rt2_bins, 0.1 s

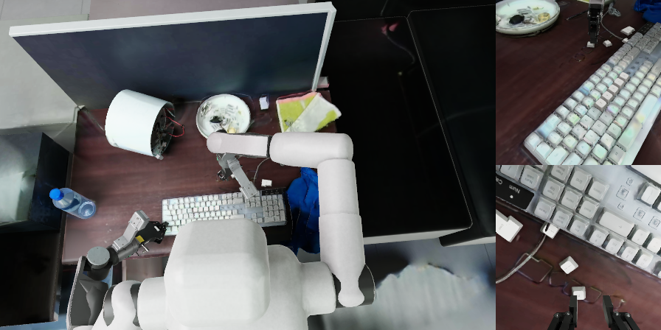R 399 12 44, 0 0 -100, -45 89 0, 28. L 246 250 33, 49 -57 -65, -76 -65 0, 0. Camera 5 -33 1188, 35 -2 -94, -9 -100 -2

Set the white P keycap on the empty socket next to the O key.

0 129 127 128 128 129 130 150 128 128 128 128 128 128 255
